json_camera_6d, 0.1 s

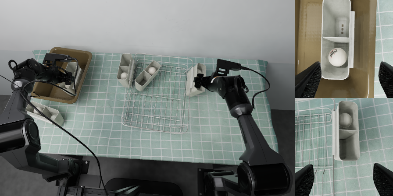R 243 -61 783, -4 -10 99, 98 20 6, 74. L -370 -89 853, 10 0 100, 99 11 -10, 73. Camera 908, 0 -40 -92
{"right": {"position": [0.243, -0.061, 0.783], "rotation": [0.206, -0.975, -0.087, 0.978, 0.201, 0.055], "gripper": 0.074}, "left": {"position": [-0.370, -0.089, 0.853], "rotation": [0.111, -0.994, -0.016, 0.989, 0.112, -0.097], "gripper": 0.073}}

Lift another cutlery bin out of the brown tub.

{"right": {"position": [0.243, -0.062, 0.783], "rotation": [0.206, -0.975, -0.088, 0.978, 0.202, 0.055], "gripper": 0.074}, "left": {"position": [-0.382, -0.084, 0.853], "rotation": [0.119, -0.993, -0.001, 0.987, 0.119, -0.108], "gripper": 0.074}}
